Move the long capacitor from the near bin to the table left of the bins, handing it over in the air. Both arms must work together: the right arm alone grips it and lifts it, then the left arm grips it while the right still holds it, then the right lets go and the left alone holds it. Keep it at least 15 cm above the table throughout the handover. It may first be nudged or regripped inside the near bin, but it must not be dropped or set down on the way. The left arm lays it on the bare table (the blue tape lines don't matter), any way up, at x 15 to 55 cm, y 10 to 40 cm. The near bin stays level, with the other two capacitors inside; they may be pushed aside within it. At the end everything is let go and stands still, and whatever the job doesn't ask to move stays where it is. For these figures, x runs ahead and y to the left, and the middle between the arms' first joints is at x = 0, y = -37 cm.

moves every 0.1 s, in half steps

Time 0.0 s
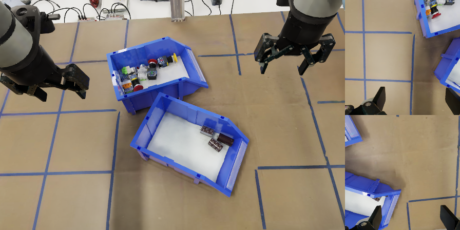C566 R558617326500599486600499492087 L430608308499600504600501505088

R494506493502502499475
R490512488504504499475
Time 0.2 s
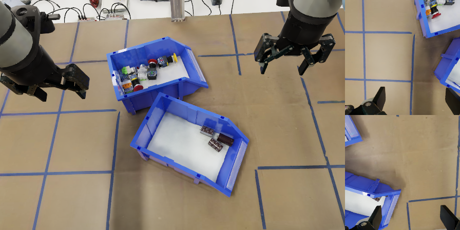C566 R558618326500599486600499492087 L430608308499600504600501505088

R475528470508510498475
R462542455512514497490
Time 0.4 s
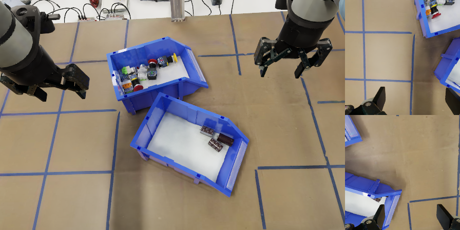C566 R557619324500599487599498490072 L430608308499600504600501505088

R442564429518522497483
R426584409522528496500
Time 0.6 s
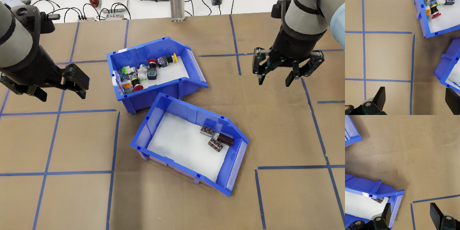C566 R554623321501600490599498486062 L430608308499600504600501505088

R411600392527534494500
R401612378529538494500
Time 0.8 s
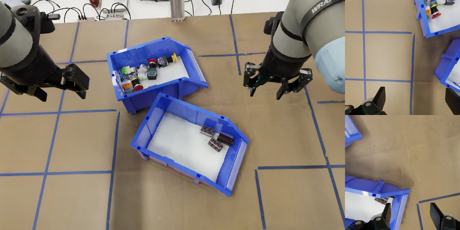C566 R549628315501600495598498479062 L430608308499600504600501505088

R398624375531540493500
R398630373534540495500
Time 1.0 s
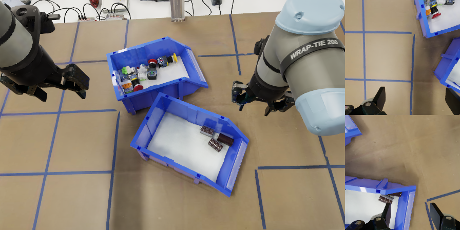C566 R542636307503600502596498471062 L430608308499600504600501505088

R410638388533534493500
R422644401533528493500
